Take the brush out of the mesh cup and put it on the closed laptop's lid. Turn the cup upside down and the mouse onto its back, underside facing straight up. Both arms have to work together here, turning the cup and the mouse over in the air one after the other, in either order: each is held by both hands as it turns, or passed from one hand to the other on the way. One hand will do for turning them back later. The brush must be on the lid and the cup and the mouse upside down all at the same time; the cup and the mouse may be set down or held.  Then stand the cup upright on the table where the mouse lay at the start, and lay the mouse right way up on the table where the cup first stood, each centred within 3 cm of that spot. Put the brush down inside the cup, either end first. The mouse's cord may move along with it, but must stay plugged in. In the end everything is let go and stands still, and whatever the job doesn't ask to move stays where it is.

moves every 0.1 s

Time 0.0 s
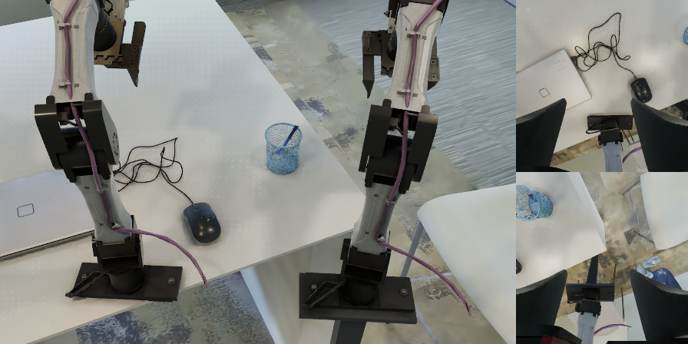C545 R564663461501589546600503494087 L425658469502587549600502492087

L504502501501501500460
L509505502501503499460
L519510504502506499460
L530511505505510498477
L537512504506512497486
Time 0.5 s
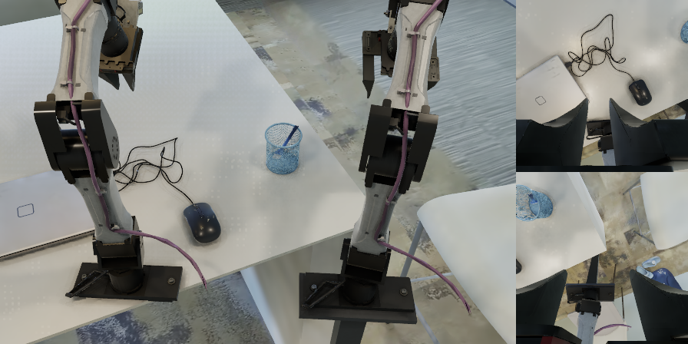C545 R564663461501589546600503494087 L431663472507587549599501485027

L539512503506512496500
L540513503506512496500
L541514503505512495500
L542515503505513495500
L542514503505513494500
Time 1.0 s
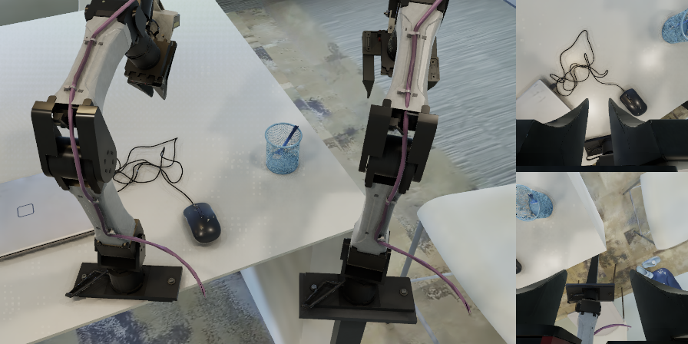C545 R564663461501589546600503494087 L447671476517583553595501468026

L543514502505514494500
L542513502505514494500
L543513502505514494500
L542513501505514494500
L543514501504514495500
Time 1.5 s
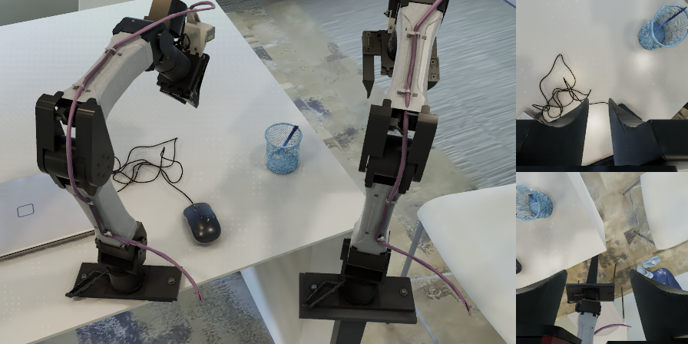C545 R564663461501589546600503494087 L463679480531578555587500451026

L542515502503514495500
L543517503503515495500
L542522503502515496500
L543524502502516496500
L542522503502516497500
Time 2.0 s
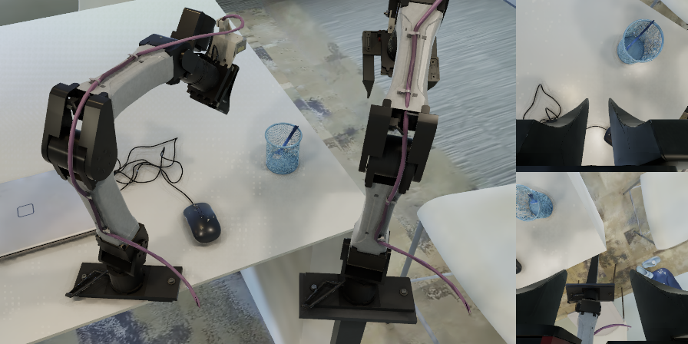C545 R564663461501589546600503494087 L477685484542573554579499439026

L542522502502516497500
L542522502503517497500
L541522501503517497500
L537520500502516498500
L530516499501513498500
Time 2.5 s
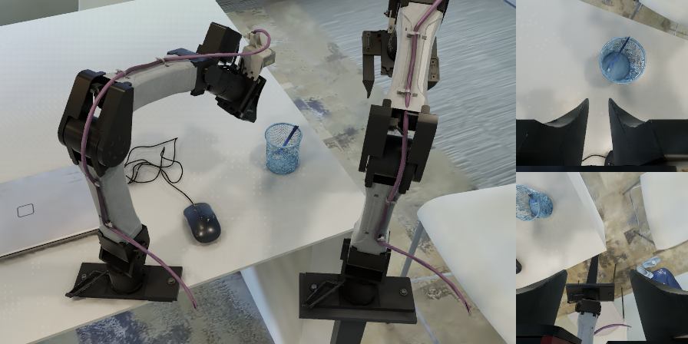C545 R564663461501589546600503494087 L494695487554568549567500425026

L525512499502512498500
L523509499502510498500
L521509498501510498500
L519509497501509499500
L516506498501508498500
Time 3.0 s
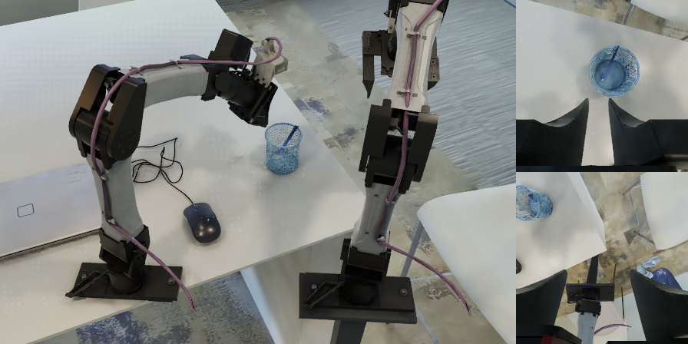C545 R564663461501589546600503494087 L500699489559567545560501420026

L514504498501507498500
L514504498501507498500
L515504498501507498500
L515505498501507498500
L513503498501507498500
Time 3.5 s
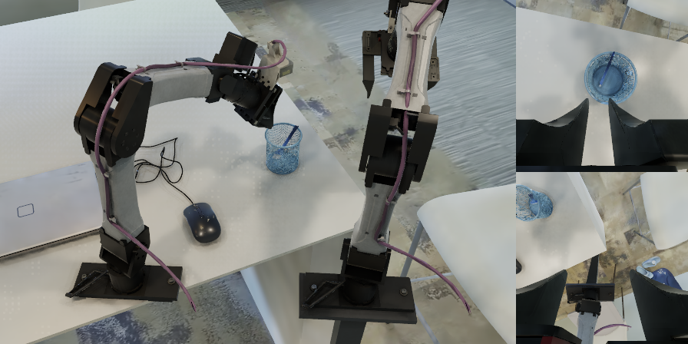C545 R564663461501589546600503494087 L503700489561566544558501418026

L511501497501506499500
L509500497501505499500
L508499497501505499500
L508499498501504498500
L507499498501504498500
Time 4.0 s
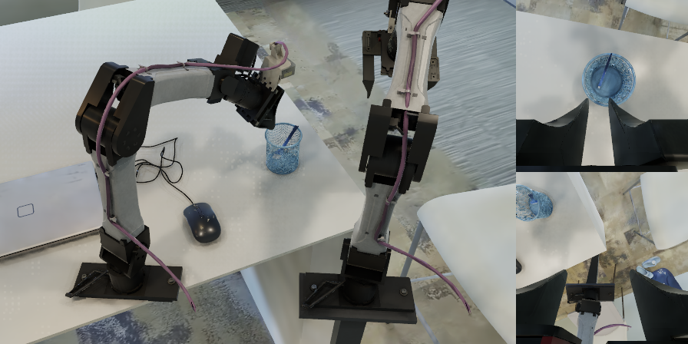C545 R564663461501589546600503494087 L504701489562565543556502417026

L506499498500503499500
L504500498
L503500499
L501498500
L500497501
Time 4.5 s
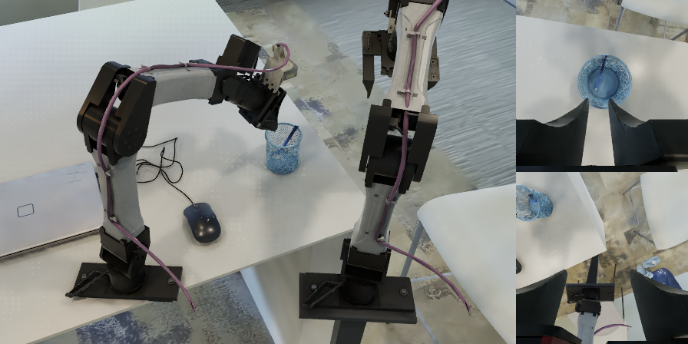C545 R564663461501589546600503494087 L506701488564565541554501416026

L500497501
L500497501
L500497501
L500497501
L500497501
L500497501
L500497501
L500498501
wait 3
L506504502500498500500
L511510503500497500500
L519520507500495500500
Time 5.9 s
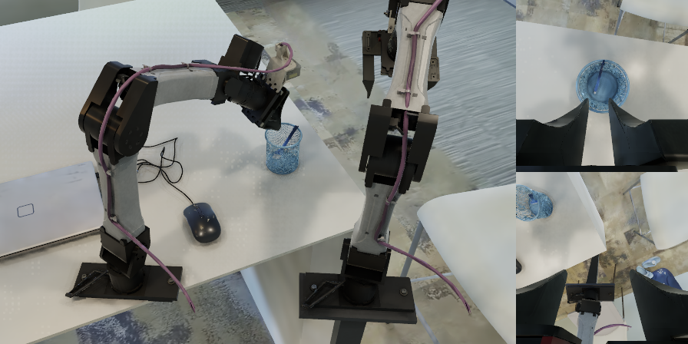C545 R564663461501589546600503494087 L509701489565564542553502415026

L522530509499493501500
L520538512498493501500
L517539514498494501500
L511531513499494501500
L507523510499495502500
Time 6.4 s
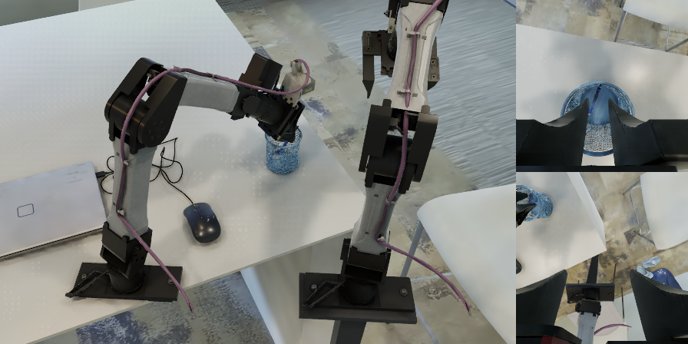C545 R564663461501589546600503494087 L517714492563565543556501417026

L504512506500496501500
L502505506500497500500
L500504504
L500504503
L499505503
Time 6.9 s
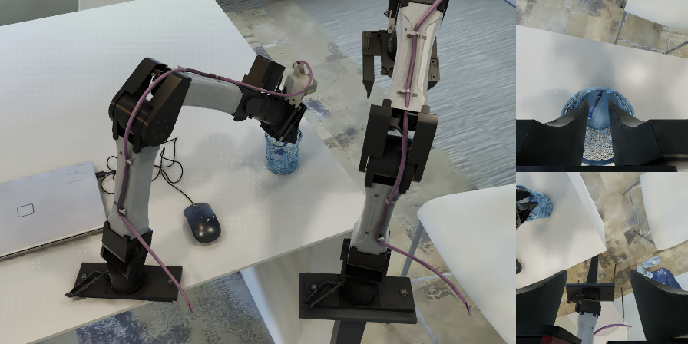C545 R564663461501589546600503494087 L518715493562565544557501418026

L499505503
L499504502500498501474
L499502502500498501474
L500501501501499500490
L499504499
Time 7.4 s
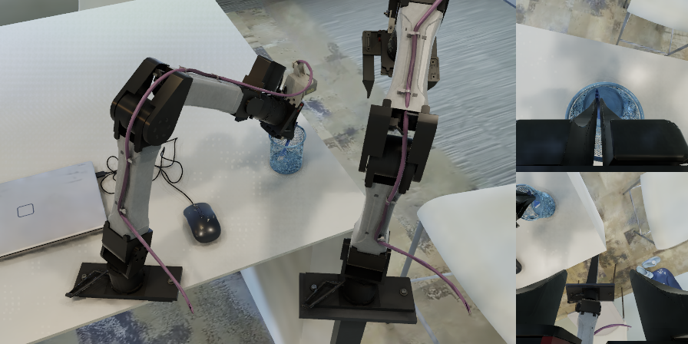C545 R564663461501589546600503494087 L518715495561564546559502419003

L499503498
L499504497
L499499497
L499495498
L501481500
L503466503
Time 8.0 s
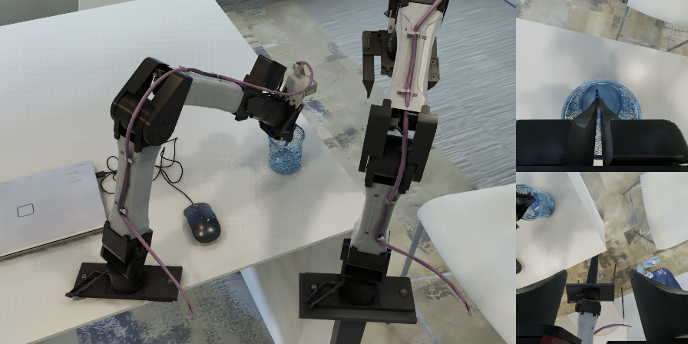C545 R564663461501589546600503494087 L517716493560567544558501419003

L508445507
L510432509504500497498
L510425509505500496498
L510423510505500495498
L508436507505500495498
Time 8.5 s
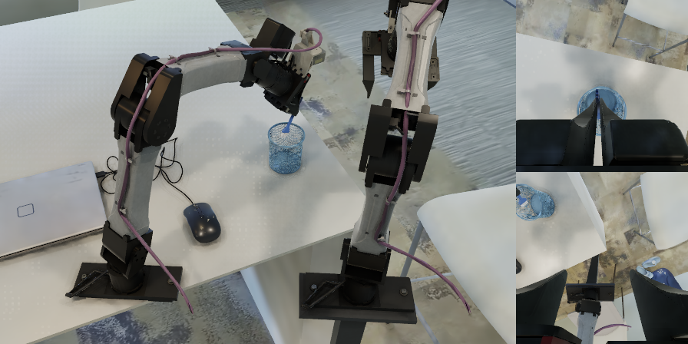C545 R564663461501589546600503494087 L520695496559568543559501419003

L506450506505500496498
L502472502503500498498
L501483501
L500490500
L500491500
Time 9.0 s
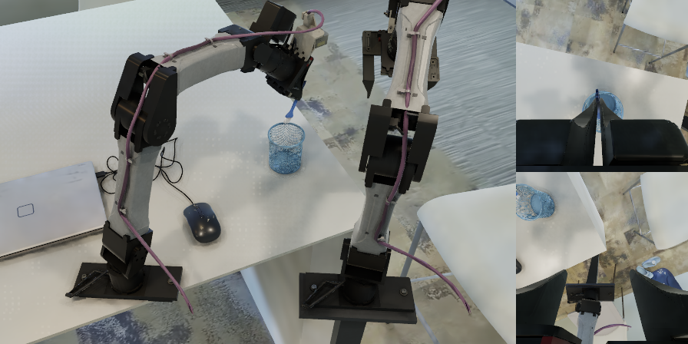C545 R564663461501589546600503494087 L521688497560566545559502419003

L500491500
L501491500
L500492500
L500494499
L500496499
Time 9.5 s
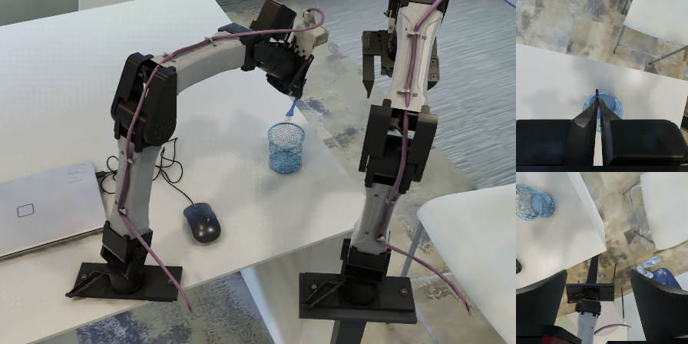C545 R564663461501589546600503494087 L521686497560566545559502419003

L500496499
L499496500
L499496500
L499496500
L499496500
L499496500
L500496500
L500496500
L500497500
L499498500
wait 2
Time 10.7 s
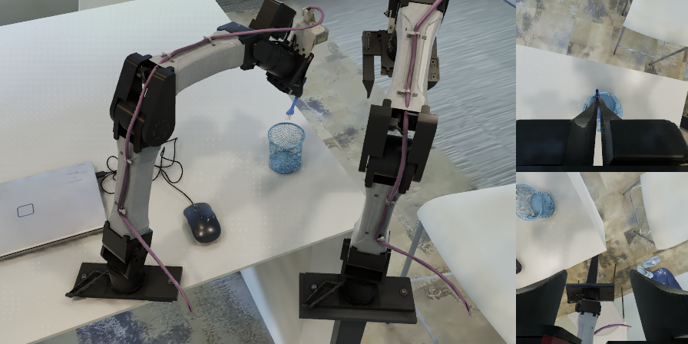C545 R564663461501589546600503494087 L521685497561565546559502419003

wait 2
L495502499498499500498
L490503497497498501498
L479504493495496502498
L468506491492494503498
L458510490490491504498
L455514490489490505498
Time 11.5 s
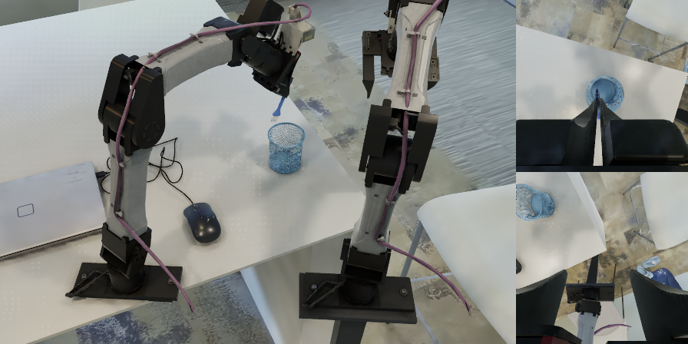C545 R564663461501589546600503494087 L511683493556569545563499423003

L456517488488490505498
L456517488488490505498
L455516489488490505498
L455516488488490505498
L456516488488490504498
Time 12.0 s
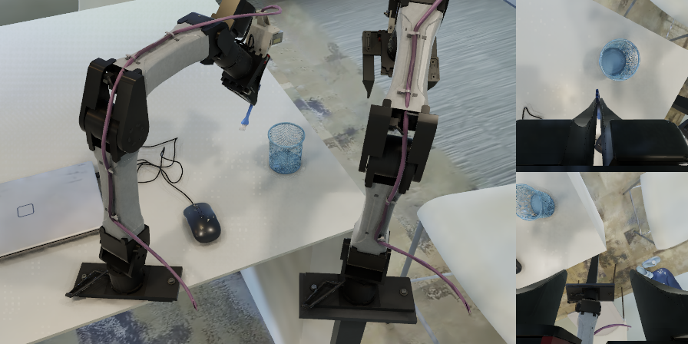C545 R564663461501589546600503494087 L493685489545579542573494432003

L457516487488490504498
L457516486488490504498
L458516486487491504498
L459518486487491504498
L459520486488492504498
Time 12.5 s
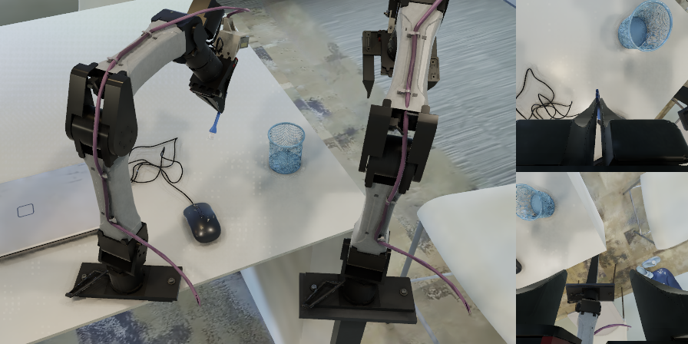C545 R564663461501589546600503494087 L477687484535586538582491444003

L460523485488492504498
L460523484487492503498
L460523484487493503498
L460523484488493503498
L461523484488494503498
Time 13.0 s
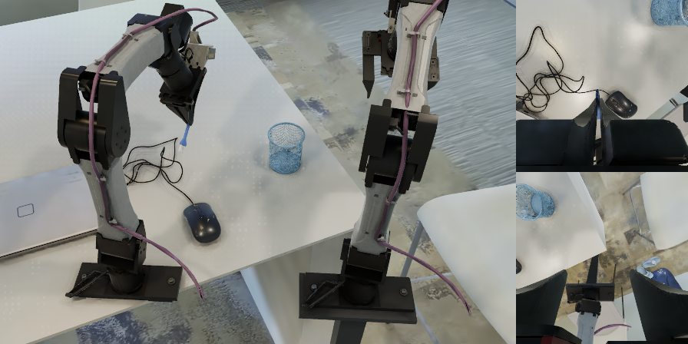C545 R564663461501589546600503494087 L460692479526592530590489458003

L461522483488494503498
L461523484488494503498
L461523483488494503498
L460523483487494504498
L459523483487494504498
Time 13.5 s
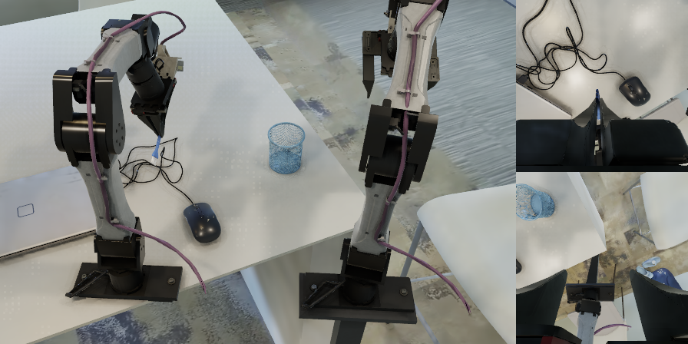C545 R564663461501589546600503494087 L442697474518596520595488473003

L458524483487494505498
L458527482486494505498
L458529482485494505498
L457530482484494504498
L457531481483494504498
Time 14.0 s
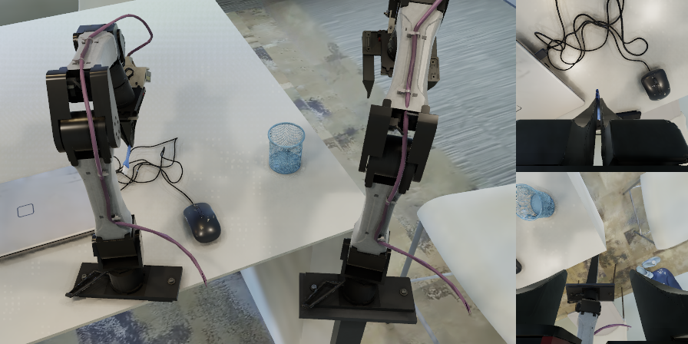C545 R564663461501589546600503494087 L427700470511598513598491485003

L458530480483494504498
L458529480483494504498
L458528480483494504498
L458527480484494503498
L458526481485494503498
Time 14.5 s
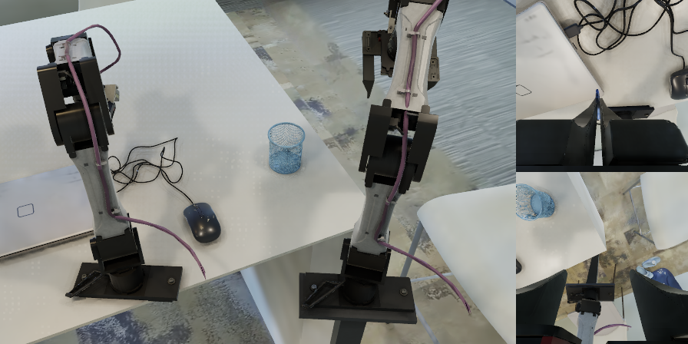C545 R564663461501589546600503494087 L408708464505600498600495500003

L457524483485494503498
L458522484486494504498
L470518489489497503498
L476520490490498502498
L480523492491498501498
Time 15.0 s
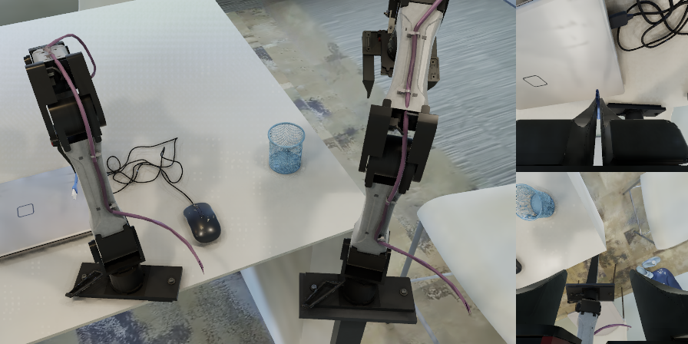C545 R564663461501589546600503494087 L397712460501599488600500508003

L482523491492498500498
L488524493493499499498
L493524494495501499498
L497526494495501498498
L499526490493501497498
